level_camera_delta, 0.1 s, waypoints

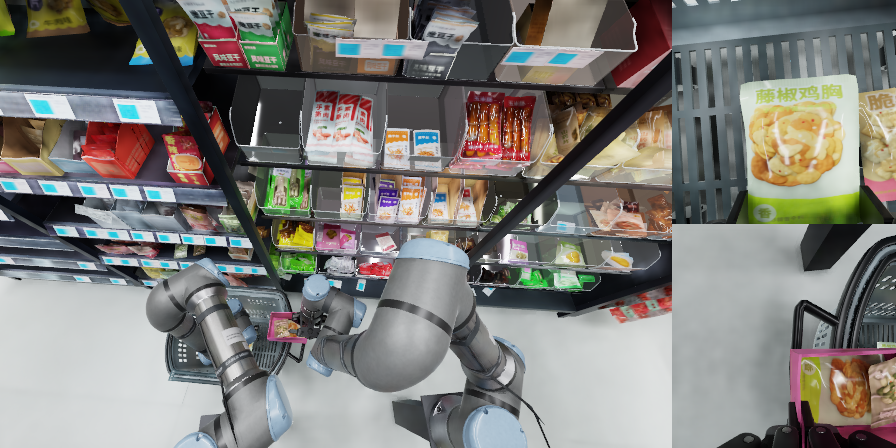R -86 1072 202, -14 98 -17, -99 -13 6, 5. L -421 1488 242, -1 98 -19, -99 2 14, 75. Camera 1622, 1 86 52, 100 -1 0

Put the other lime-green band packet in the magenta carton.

R500501500500500500495 L501397499501500500499
